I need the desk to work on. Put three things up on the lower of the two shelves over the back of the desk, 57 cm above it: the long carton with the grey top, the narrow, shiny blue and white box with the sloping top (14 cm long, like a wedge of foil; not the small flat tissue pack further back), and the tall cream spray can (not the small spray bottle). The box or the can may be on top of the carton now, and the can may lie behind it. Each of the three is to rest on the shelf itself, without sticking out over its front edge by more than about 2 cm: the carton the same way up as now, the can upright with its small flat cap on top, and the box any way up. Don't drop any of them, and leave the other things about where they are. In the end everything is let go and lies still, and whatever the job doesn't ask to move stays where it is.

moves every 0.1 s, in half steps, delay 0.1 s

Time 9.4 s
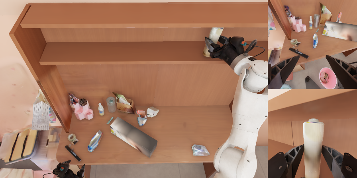C551 R582631428457501590590500543044e589673308 L427769339523559577596498473080e439756221

R500510500
R506510502
R504504500
R504502500
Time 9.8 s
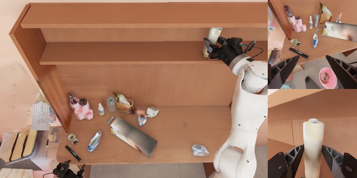C551 R582632428457501590590499543044e589674308 L427769339523559577596498473080e439756221

R504502500
R504502500
hold
hold
hold
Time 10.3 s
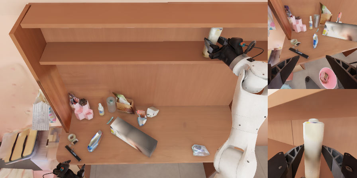C551 R582632428457501590590500543044e589674308 L427769339523559577596498473080e439756221

hold
R500502502500502500526
R500502502500502500526
R500502500498500500523
R500500500498500500505
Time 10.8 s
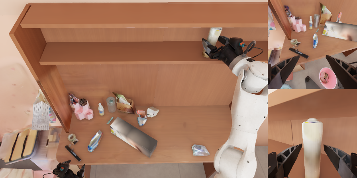C551 R582632428457501590591500543069e589674308 L427769339523559577596498473080e439756221

hold
R496498500
hold
hold
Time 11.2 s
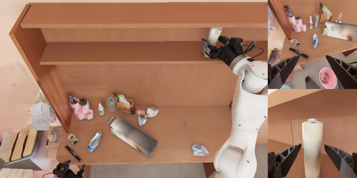C551 R582632428458502591591500542069e590675307 L427769339523559577596498473080e439756221

hold
R503500486
R507498472
R521502445
R530506426
R536508418
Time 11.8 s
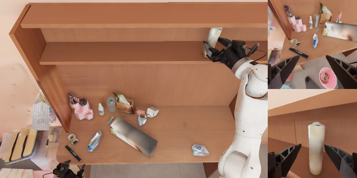C551 R583630418457501590590500543069e596681304 L427769339523559577596498473080e439756221

R536510418
R529510438
R522510459
R511510481
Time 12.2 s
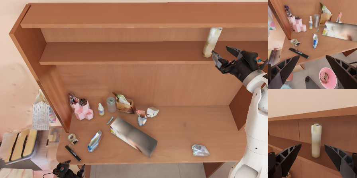C551 R587631405457501590590500543069e605687297 L427769339523559577596498473080e439756221

R508504494e511500485
R504504500e507496490
R506496496
R506494496
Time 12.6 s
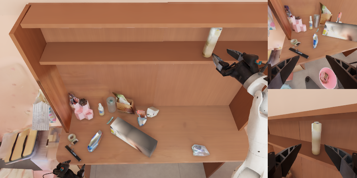C551 R588632405458502591591500542069e606688295 L427769339523559577596498473080e439756221

hold
hold
hold
L502498504502502500500e496500500
L509496518506506502500e484498503
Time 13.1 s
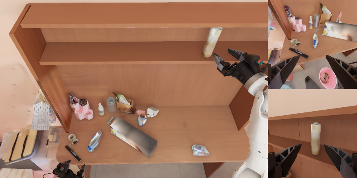C551 R588631404458502591591500542069e606687294 L427768340523559577596498472080e438756221

L518492535510510505500e468496506
L530488549514514505500e454494510
L539486556518516503500e443490513
L543490558520514501500e435484515
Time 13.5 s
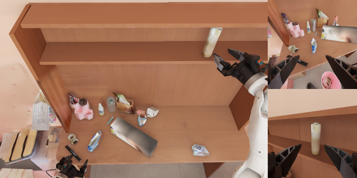C551 R588631404458502591591500542069e606687294 L432765349528551581594504465080e430755223

L545494558518512499500e431480517
L545502552516508497500e429476522
L536508546514504495500e429472522
L526520537508500492500e433468523
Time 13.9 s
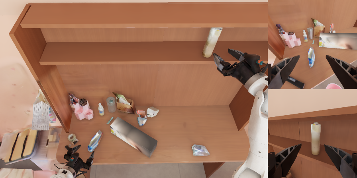C551 R588631404458502591591500542069e606687294 L440764360533539586592507461080e417750227

L511528529502496492500e437468525
L499534522500492492500e447468523
L493534516498490494500e457472518
L490530508496492496500e469478514
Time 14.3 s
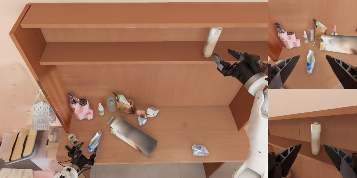C551 R588631404458502591591500542069e606687294 L440770365530536588594501467080e406745230

L492518504e480486509
L496508502e492494504
hold
hold
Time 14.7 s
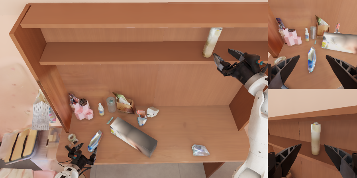C551 R588631404458502591591500542069e606687294 L439772365529537588595500468080e403742232

hold
hold
L502514510500498500480
L505528520500498500480
L512548533500500500488
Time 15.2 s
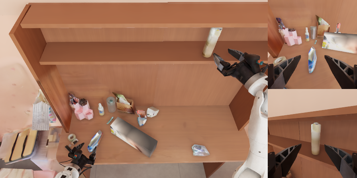C551 R588631404458502591591500542069e606687294 L439775367529537588595501469062e404744234

L514560543
L516556539
L514546531
L509532524
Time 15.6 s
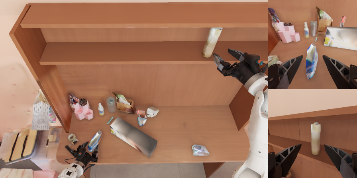C551 R588631404458502591591500542069e606687294 L442785375529537588595501469061e407748241

L507526518500502500500
L507516514
L506514510
L506506506
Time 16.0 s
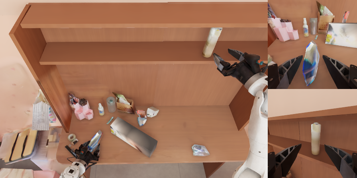C551 R588631404458502591591500542069e606687294 L443789377529537588595501468061e409750244

L502502502
hold
hold
L502500500500500498460
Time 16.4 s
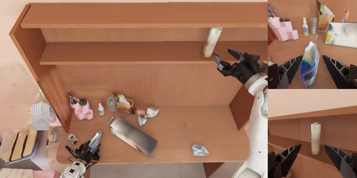C551 R588631404458502591591500542069e606687294 L443790378529537588595501468061e409750245

L502500500500500498460
L500500500500500500460
L500500500500500500470
L500500500500500500471
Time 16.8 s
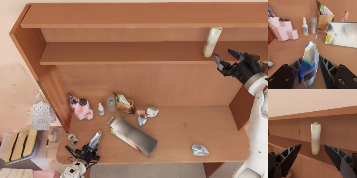C551 R588631404458502591591500542069e606687294 L443790378530537588595500468031e409750245

L500500500500500500471
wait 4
L500484500
L500468498
L500438496
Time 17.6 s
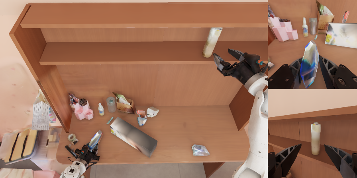C551 R588631404458502591591500542069e606687294 L443787378530537588595500468031e408750244

L498420494
L496406496
L494406496
L490404499
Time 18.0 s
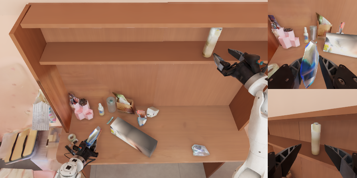C551 R588631404458502591591500542069e606687294 L442770377530537588595500468031e405747244

L488402501
L484386503
L482370505502502502490
L480358507
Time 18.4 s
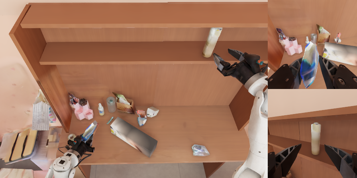C551 R588631404458502591591500542069e606687294 L440750376530539587595499468031e402744247

L480356507
L480356507e467462554
L480356509506498502490e463454562
L480358509504496506490
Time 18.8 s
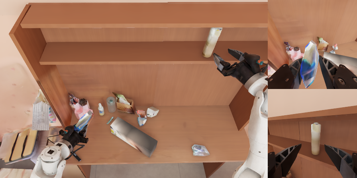C551 R588631404458502591591500542069e606687294 L436724377530538587595499468031e396737257

L484356509504494504490
L483358511504492504490
L483362511502490504490e450378543
L483362511502488504490e464380544
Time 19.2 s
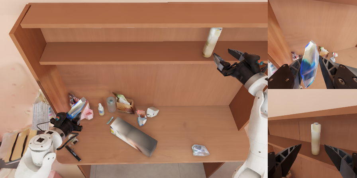C551 R588631404458502591591500542069e606687294 L434697379526538589596499472030e388719268

L481358513504486504490
L485358513504486502490
L487356513504484502490
L483354513504482502490
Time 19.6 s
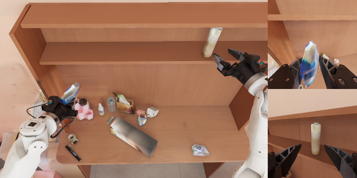C551 R588631404458502591591500542069e606687294 L430671382516538591598500482030e385698278

L489352513504484502490
L489368511504486502490
L488384507502488500490
L490420504500490500490
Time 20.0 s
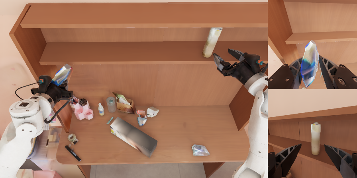C551 R588631404458502591591500542069e606687294 L429646384508538592600500491030e389680284

L492442502502492502490
L496474502
L498492500
hold
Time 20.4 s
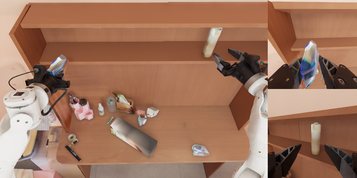C551 R588631404458502591591500542069e606687294 L428639385504537593600501495030e391672285

hold
hold
L499502516
L498504532
L497510562
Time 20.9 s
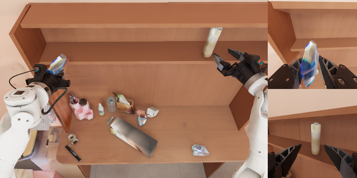C551 R588631404458502591591500542069e606687294 L428639388505537593600501495030e393671287

L496512586
L496522610
L494524622
L495524608
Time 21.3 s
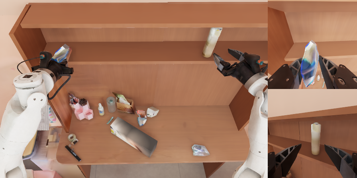C551 R588631404458502591591500542069e606687294 L427640408505536593600501494030e399668294

L497522590
L495518566e539470518
L495518552e530468508
L487512529
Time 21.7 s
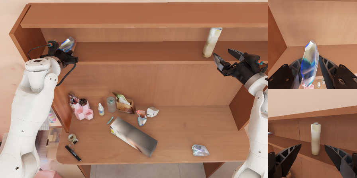C551 R588631404458502591591500542069e606687294 L428644423506537593600500494030e407665301

L493516514
L498520506
L498522502
L496514500e494494490
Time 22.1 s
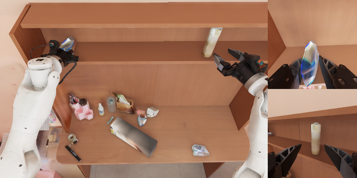C551 R588631404458502591591500542069e606687294 L427647425505537593600501495030e408664301

L498508500e498490492
L496504500
L496504500
L496504500
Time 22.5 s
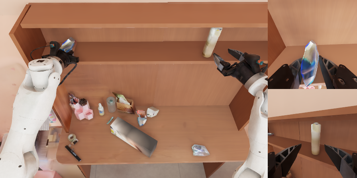C551 R588631404458502591591500542069e606687294 L427647425505537593600501495030e408663300

L496504500
L496504500
L496504500
L498504500
L498504500
L498504500
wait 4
L498502500500500500535
L498502500500500500535
L500500500500500500529
L506492500502502498509
